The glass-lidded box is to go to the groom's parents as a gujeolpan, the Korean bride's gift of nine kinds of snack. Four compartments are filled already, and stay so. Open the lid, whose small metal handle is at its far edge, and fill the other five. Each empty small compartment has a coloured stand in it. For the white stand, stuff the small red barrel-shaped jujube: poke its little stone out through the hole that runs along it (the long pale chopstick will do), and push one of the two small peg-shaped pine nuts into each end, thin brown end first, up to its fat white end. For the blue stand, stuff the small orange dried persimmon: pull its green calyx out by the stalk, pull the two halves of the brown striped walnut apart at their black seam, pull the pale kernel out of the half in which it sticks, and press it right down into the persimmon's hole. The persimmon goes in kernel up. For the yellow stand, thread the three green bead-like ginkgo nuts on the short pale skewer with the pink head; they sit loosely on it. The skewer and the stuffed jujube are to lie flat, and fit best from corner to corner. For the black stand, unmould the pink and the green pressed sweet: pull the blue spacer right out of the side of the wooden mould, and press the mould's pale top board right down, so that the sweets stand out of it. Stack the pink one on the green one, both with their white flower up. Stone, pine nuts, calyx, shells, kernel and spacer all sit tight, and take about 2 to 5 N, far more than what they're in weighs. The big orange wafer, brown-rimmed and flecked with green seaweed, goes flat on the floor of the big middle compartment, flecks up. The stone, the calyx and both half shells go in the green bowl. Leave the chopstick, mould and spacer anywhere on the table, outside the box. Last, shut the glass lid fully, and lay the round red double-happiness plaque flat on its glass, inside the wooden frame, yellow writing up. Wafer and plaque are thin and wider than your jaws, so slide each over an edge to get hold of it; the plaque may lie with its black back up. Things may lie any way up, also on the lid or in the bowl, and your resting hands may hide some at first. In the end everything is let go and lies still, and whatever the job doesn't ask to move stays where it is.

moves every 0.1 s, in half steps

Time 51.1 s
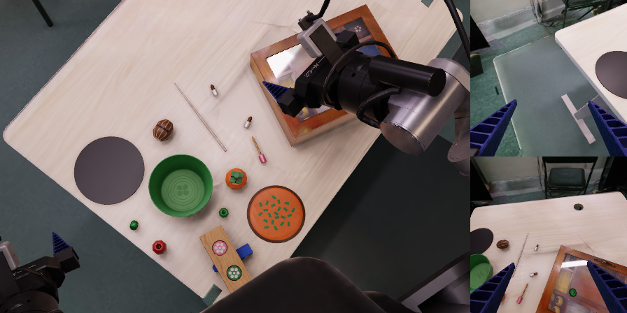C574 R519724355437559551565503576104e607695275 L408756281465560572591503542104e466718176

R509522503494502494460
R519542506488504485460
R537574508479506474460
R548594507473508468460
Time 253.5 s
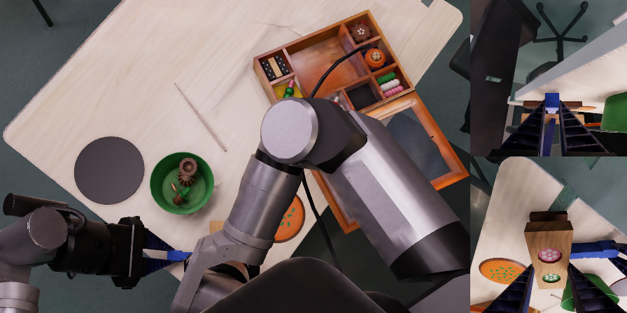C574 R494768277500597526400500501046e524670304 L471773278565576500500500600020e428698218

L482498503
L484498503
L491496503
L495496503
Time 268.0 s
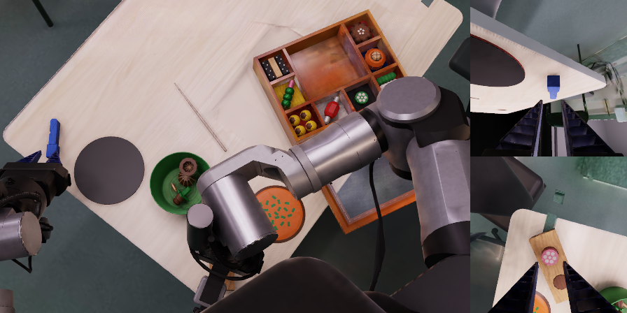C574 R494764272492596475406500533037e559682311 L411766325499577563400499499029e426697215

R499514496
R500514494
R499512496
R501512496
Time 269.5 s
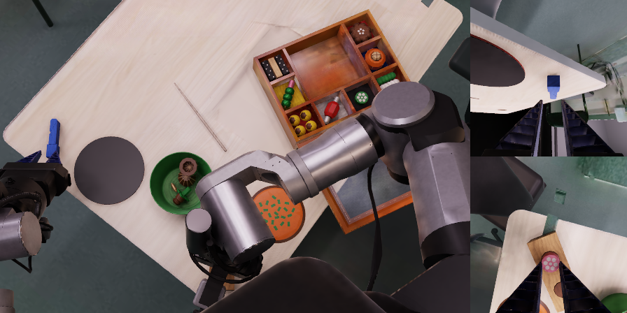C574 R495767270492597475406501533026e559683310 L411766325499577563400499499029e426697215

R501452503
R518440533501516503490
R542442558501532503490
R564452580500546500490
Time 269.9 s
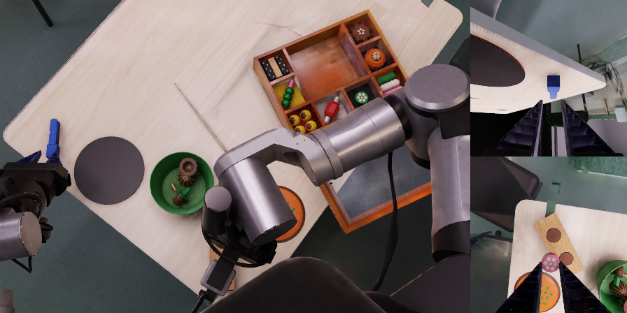C574 R501756279488597477412501548026e568676313 L411766325499577563400499499029e426697215

R571460591500554500490
R579468600502558501490
R579472600500558500490
R583480601500558500490e601446468
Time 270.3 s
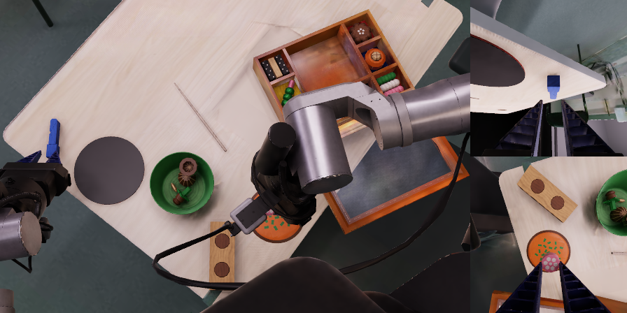C574 R517750299480597484438501579025e590663311 L411766325499577563400499499029e426697215

R581486607502560501490e588448464
R583496605500560500490
R584500608500560500490
R586508609500560500490
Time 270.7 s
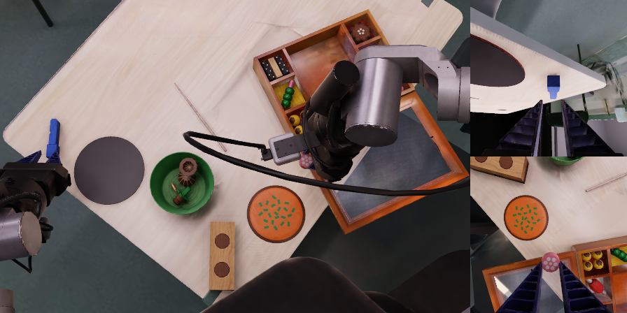C574 R531749317475597492471501596026e604654305 L411766325499577563400499499029e426697215

R586514609502560501490
R586522609503560499490
R587526607501560498490
R582532603500558500490
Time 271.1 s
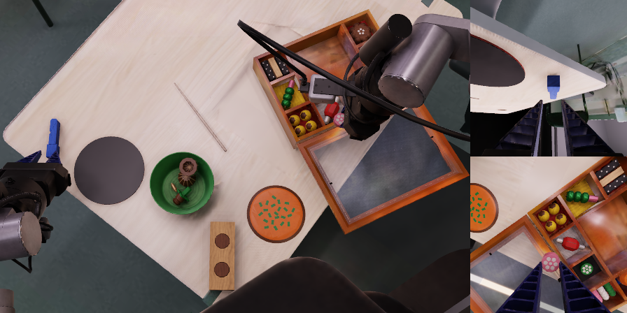C574 R550754341474597504518501598025e608651302 L411766325499577563400499499029e426697215

R581536600500556500490
R563532578500544500490
R548524560503532499490e496536499
R522512530502516501490e499524497
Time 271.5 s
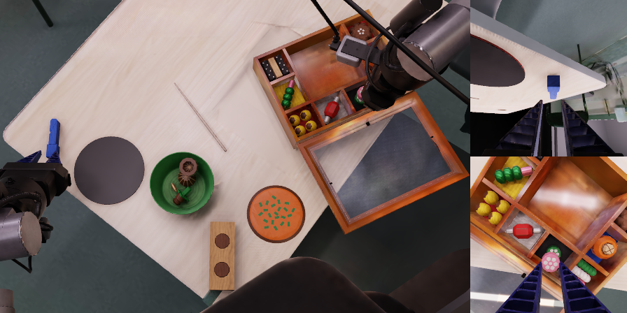C574 R561760355477597511543500590025e607656302 L411766325499577563400499499029e426697215

R507504511500506500490
R501498504
hold
hold
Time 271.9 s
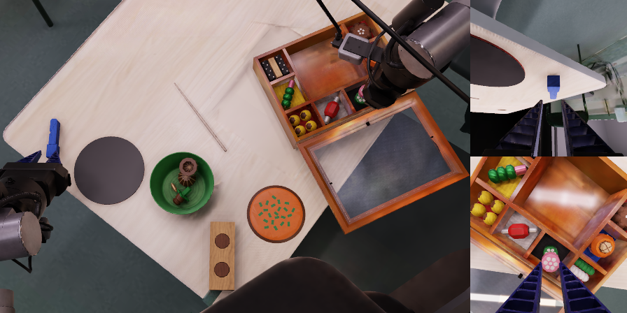C574 R562760355477597511544500590025e607657302 L411766325499577563400499499029e426697215

hold
R499508502
R499516502500504500490
R500520500
R500516500501502498490
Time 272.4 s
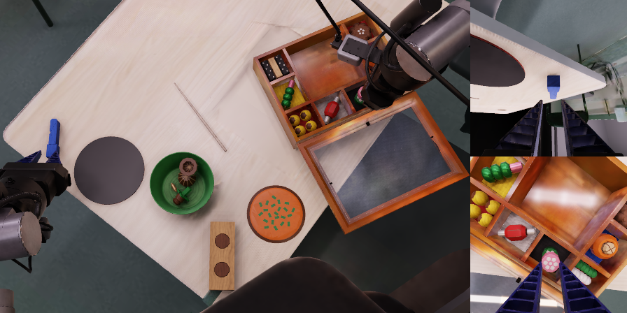C574 R562762356477597512546500589025e607659302 L411766325499577563400499499029e426697215

R500512500
R498512499
R499512502
R500512500
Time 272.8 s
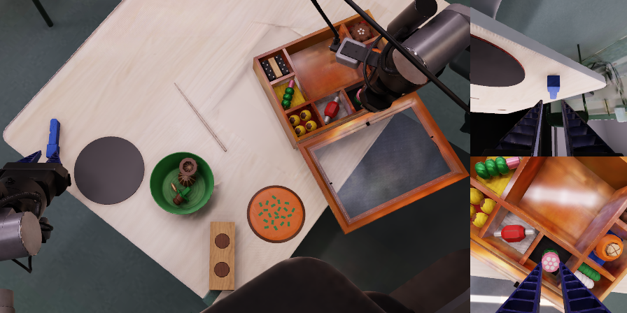C574 R562765355478597512546500589025e606661302 L411766325499577563400499499029e426697215

R500508500
R500506500500500500514
R502502501500500500505
hold
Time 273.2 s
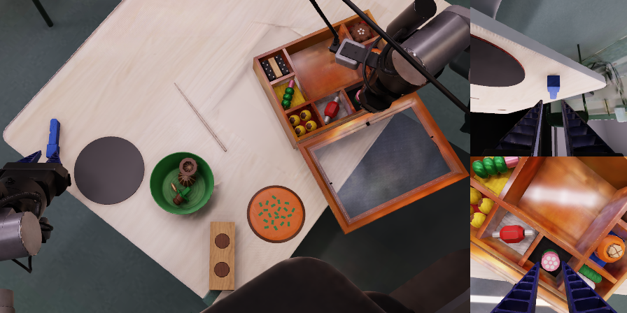C574 R562766356478597512546500589032e606661302 L411766325499577563400499499029e426697215

hold
hold
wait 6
R498476499
R498452499
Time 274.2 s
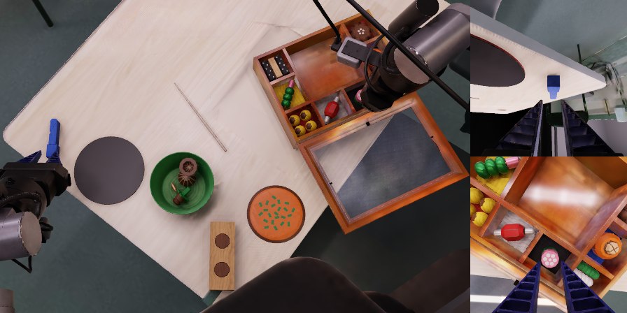C574 R562763355478597512547500588030e606660302 L411766325499577563400499499029e426697215

R468458468496480499500
R441476436492460499500
R418490410489442501534
R411494399491434501534
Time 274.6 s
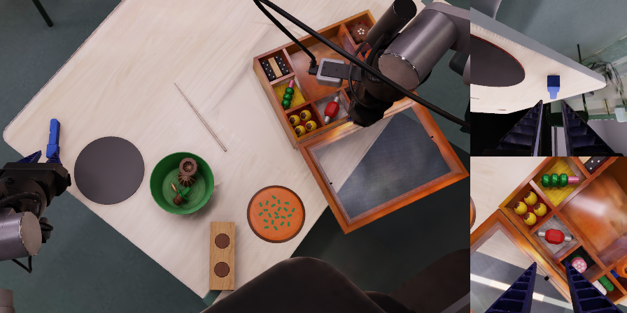C574 R551758342477597500518504598051e605657303 L411766325499577563400499499029e426697215

R408498396494430500523
R411500399496430499505
R412502402500430500500
R414502402502430501500e460550514
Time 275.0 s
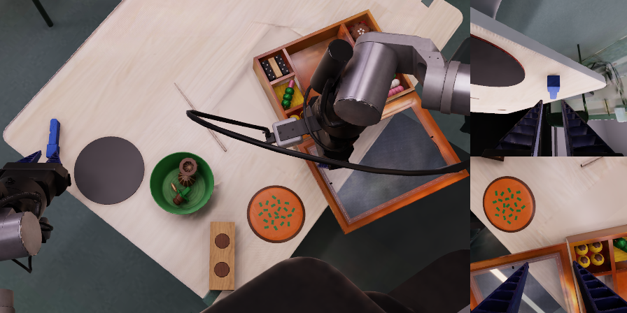C574 R533759322481598488468506595064e599663307 L411766325499577563400499499029e426697215

R418504403504430501500e451556513
R415504407506432502500
R421506409509432499500
R421506409511430497500
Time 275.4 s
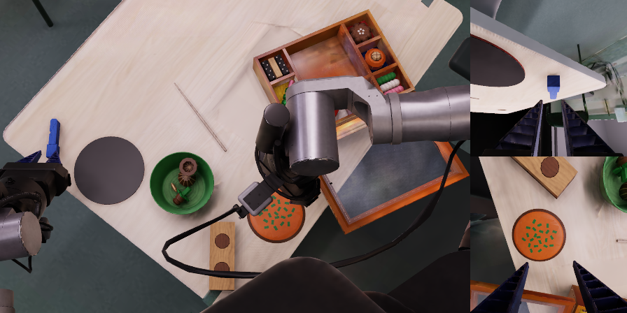C574 R517760304489598486427502569064e586674310 L411766325499577563400499499029e426697215

R424508410513430498500
R424510412513432498500
R428512413516432497500
R426514417518432496500
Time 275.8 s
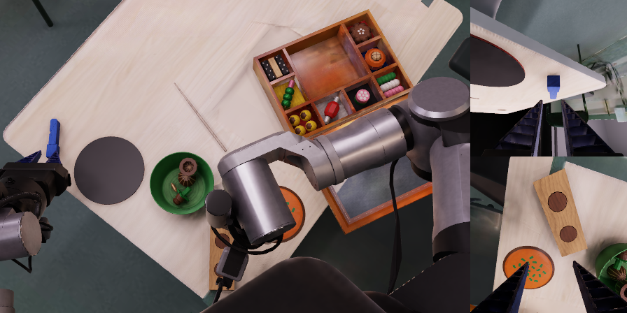C574 R502762286497600493403499526064e565683310 L411766325499577563400499499029e426697215

R439512429516444497500
R451512446514456496500
R475508473509476497500e444490496
R492502491503492499500e477484505
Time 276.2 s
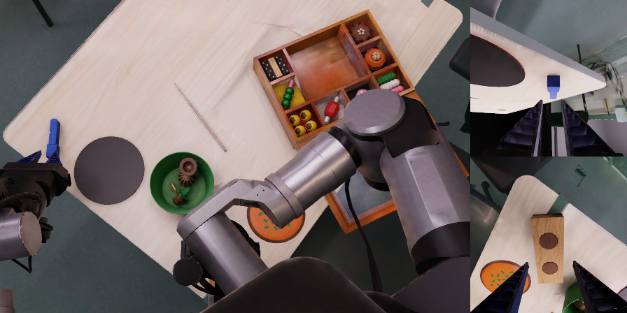C574 R494764277499600500400499501064e549685308 L411766325499577563400499499029e426697215

R501498504
hold
hold
hold
R499516502
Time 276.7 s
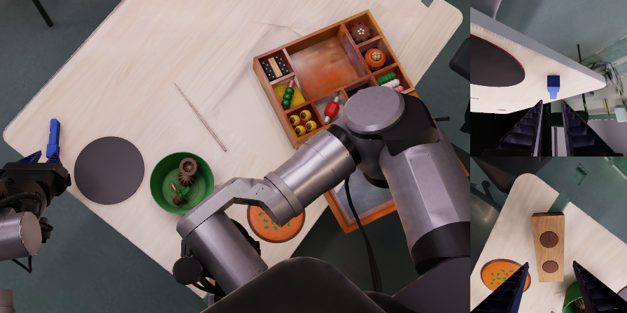C574 R494765277499600500400499501064e549684308 L411766325499577563400499499029e426697215

R502528501
R505524497
R501520496500498500500e490488505
R499520497e487484506
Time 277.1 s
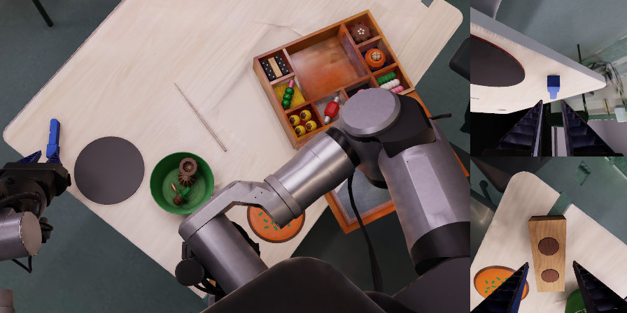C574 R494769277499600500400499500064e548685308 L411766325499577563400499499029e426697215

R503518503
R503512503
R500510500
R501512498
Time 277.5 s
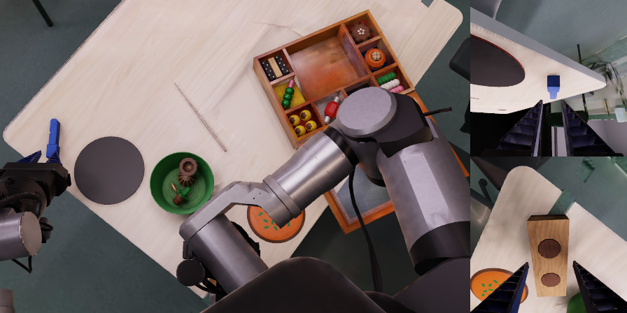C574 R494772277499600500400499500064e548684308 L411766325499577563400499499029e426697215

R501514498e489488503
R501514498e486486504
R501510503
R501506498500500500460
